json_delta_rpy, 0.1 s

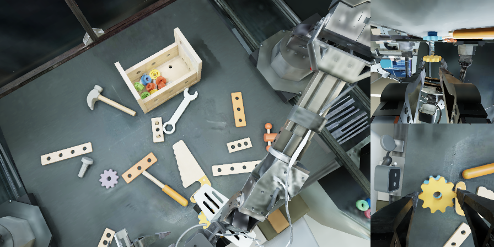R -229 -1 82, -7 37 -93, 98 17 0, 53. L -216 110 79, -12 -98 -17, 99 -12 -1, 22. Camera -120 -7 713, 20 -12 -97, -55 -84 -1

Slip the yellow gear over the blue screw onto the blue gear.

{"right": {"position": {"x": -0.1, "y": -0.1, "z": -1.3}, "rotation": {"roll": -0.1, "pitch": 0.0, "yaw": -0.3}, "grip": 0.62}, "left": {"grip": 0.37}}
